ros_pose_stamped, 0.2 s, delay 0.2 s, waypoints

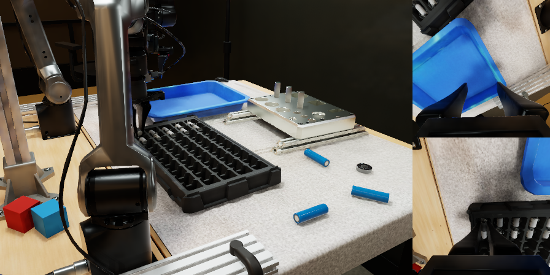R 154 100 42, 2 2 -100, 100 1 2, 11. L 268 309 116, -2 0 -100, -84 54 1, 60. Camera -100 -707 375, 44 80 -40, 87 -48 0
right_pose: {position: {x: 0.1540, y: 0.1003, z: 0.0418}, orientation: {x: -0.704, y: -0.710, z: -0.013, w: 0.000}}
right_gripper: {position: 0.0113}
left_pose: {position: {x: 0.2684, y: 0.3094, z: 0.1159}, orientation: {x: 0.479, y: -0.878, z: -0.005, w: 0.007}}
left_gripper: {position: 0.0596}

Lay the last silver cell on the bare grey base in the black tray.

right_pose: {position: {x: 0.1538, y: 0.0998, z: 0.0406}, orientation: {x: -0.707, y: -0.707, z: -0.010, w: -0.003}}
right_gripper: {position: 0.0245}
left_pose: {position: {x: 0.2687, y: 0.3099, z: 0.1165}, orientation: {x: 0.478, y: -0.878, z: -0.006, w: 0.007}}
left_gripper: {position: 0.0598}
